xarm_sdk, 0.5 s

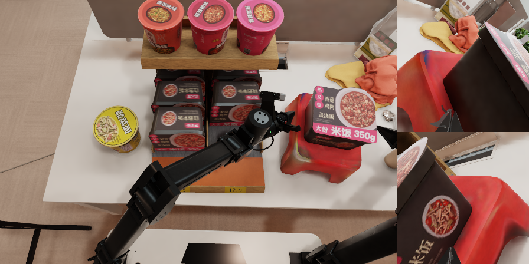R 378 -483 183, 69 64 -33, 37 -71 -60, 0. L 421 -228 181, 54 -81 -23, -52 -53 67, 0. Camera 60 46 873, 39 1 -92, 3 -100 0
right.set_servo_cartesian([378.5, -483.3, 182.8, -119.2, -46.7, -25.3])
right.set_gripper_position(0)
left.set_servo_cartesian([420.7, -228.1, 181.0, 108.6, -44.9, 20.5])
left.set_gripper_position(0)

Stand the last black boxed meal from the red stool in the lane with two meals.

right.set_servo_cartesian([380.3, -477.0, 182.8, -121.1, -46.9, -22.7])
left.set_servo_cartesian([412.7, -240.4, 181.4, 108.1, -44.1, 20.1])
